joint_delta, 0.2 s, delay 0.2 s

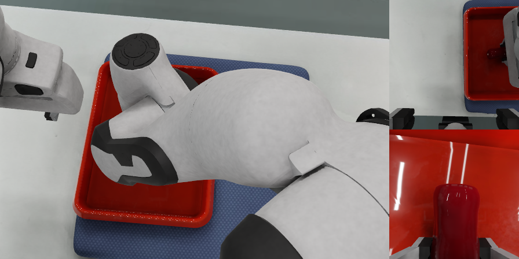R joints 33 16 6 -132 -3 148 -12, 410 84 76, 0 -1 -100, 99 14 0, 38. L joints 0 -40 0 -153 0 111 45, 328 250 299, -3 1 -100, 0 -100 -1, 78. Camera 45 -35 928, 40 4 -91, 10 -100 0

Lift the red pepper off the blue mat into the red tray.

R499519499499495519503496
